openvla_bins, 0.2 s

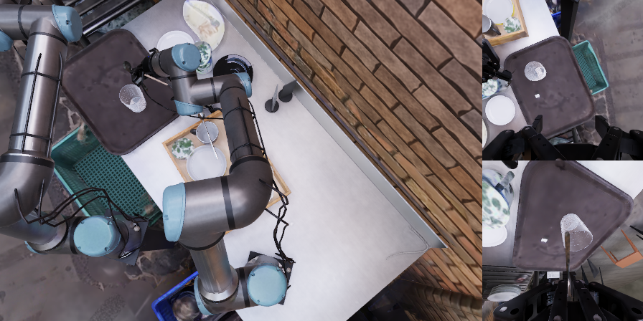R -353 -293 1186, -69 -4 72, -44 82 -37, 7. L -543 -346 1078, 0 22 98, -96 26 -6, 87. Camera 1291, 0 -22 -97

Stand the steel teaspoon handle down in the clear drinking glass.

110 135 124 138 123 115 0 128 128 128 128 128 128 255
